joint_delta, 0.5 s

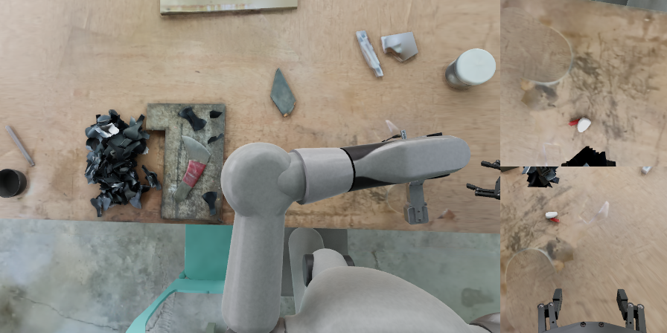R joints -50 57 51 -103 27 17 74, 299 -402 134, 39 58 -72, 82 -57 -3, 69. L joints -98 -6 107 -78 -9 3 -67, 352 -146 119, 4 -13 -99, -18 97 -14, 49. Camera 301 192 855, 4 8 -100, -1 -100 -8

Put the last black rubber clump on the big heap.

L495502499499498498498493
